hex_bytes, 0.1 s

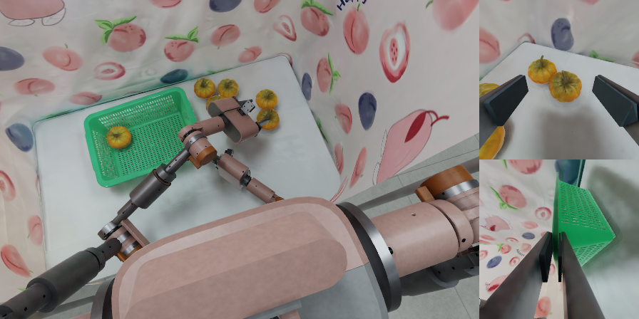R -114 842 306, -81 1 58, 0 100 -1, 7. L 56 822 434, 64 57 51, 62 0 -78, 78. Camera 942, 0 95 31, 100 0 0

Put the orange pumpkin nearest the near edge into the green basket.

800800800800800800FFF800800800804806800000
